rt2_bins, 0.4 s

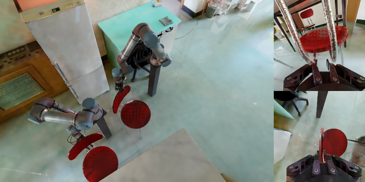R 30 78 -55, -13 -1 -99, -99 -4 13, 18. L -86 688 -379, -81 -6 -59, 12 96 -26, 38. Camera -712 618 1455, 35 -37 -86, -72 -69 0

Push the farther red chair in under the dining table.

0 130 88 128 129 128 96 255 99 129 128 129 127 126 145
